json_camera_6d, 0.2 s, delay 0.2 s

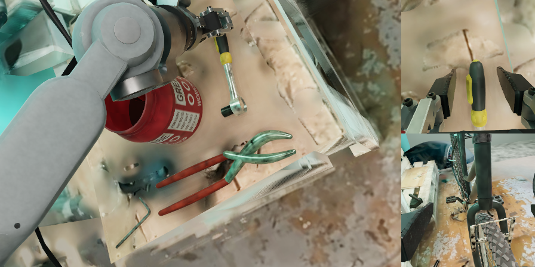R 501 54 252, -8 -90 42, 87 -27 -41, 100. L 26 -167 754, 39 -21 90, 85 -28 -44, 44. Camera 689, -47 -5 -88
{"right": {"position": [0.501, 0.054, 0.252], "rotation": [-0.487, -0.331, -0.809, 0.870, -0.269, -0.414], "gripper": 0.100}, "left": {"position": [0.026, -0.167, 0.754], "rotation": [-0.348, -0.935, -0.070, 0.854, -0.285, -0.436], "gripper": 0.044}}

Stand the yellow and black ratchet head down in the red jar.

{"right": {"position": [0.501, 0.054, 0.252], "rotation": [-0.487, -0.331, -0.809, 0.870, -0.269, -0.414], "gripper": 0.100}, "left": {"position": [0.029, -0.166, 0.760], "rotation": [-0.341, -0.937, -0.076, 0.859, -0.278, -0.431], "gripper": 0.000}}
